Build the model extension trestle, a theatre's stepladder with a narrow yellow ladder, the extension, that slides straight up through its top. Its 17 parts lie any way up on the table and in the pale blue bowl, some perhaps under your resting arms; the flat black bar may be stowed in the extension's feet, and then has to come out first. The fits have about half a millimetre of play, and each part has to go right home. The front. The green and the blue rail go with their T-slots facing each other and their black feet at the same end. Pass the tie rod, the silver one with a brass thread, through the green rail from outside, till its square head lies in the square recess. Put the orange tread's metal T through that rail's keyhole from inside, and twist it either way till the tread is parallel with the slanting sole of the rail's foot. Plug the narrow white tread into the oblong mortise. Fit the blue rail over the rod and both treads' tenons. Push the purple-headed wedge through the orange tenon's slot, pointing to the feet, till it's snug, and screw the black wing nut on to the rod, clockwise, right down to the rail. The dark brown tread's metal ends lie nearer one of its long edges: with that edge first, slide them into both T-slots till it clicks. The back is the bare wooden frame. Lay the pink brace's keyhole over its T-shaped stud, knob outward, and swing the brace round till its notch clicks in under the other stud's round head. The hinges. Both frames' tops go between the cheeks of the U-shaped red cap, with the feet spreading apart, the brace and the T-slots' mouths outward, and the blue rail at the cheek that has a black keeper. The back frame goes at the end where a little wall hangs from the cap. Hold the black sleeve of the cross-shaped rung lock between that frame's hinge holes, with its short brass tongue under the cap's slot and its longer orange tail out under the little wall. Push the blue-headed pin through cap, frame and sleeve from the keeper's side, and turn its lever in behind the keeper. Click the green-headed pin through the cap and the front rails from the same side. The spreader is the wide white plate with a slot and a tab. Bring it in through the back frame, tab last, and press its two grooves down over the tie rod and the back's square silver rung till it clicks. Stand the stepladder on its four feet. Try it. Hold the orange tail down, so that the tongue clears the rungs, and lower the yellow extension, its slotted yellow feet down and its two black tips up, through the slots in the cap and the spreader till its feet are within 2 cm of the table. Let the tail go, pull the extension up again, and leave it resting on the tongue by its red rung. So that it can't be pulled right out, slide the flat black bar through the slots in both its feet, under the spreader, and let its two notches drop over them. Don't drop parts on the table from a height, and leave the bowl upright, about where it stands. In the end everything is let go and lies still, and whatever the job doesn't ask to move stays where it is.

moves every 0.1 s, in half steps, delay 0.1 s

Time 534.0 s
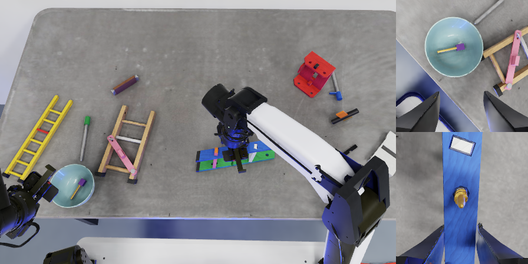C566 R517685319499600500518500402026 L420652282493592539556472578036

L499500525504446470495
L498504530505446472500
L496510530503448472495
L494516531503446472500
